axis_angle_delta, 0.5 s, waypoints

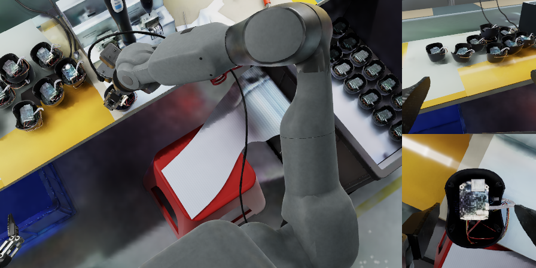R 584 -71 59, 32 15 -93, 41 -91 0, 81. L 419 337 175, 93 -26 -28, -26 -96 1, 100. Camera 73 -15 1089, 26 -17 -95, -55 -84 0

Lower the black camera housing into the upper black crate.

right position: 0.0 0.2 -2.9; rotation: -0.62 0.78 -0.10 0.1; gripper: 8.1
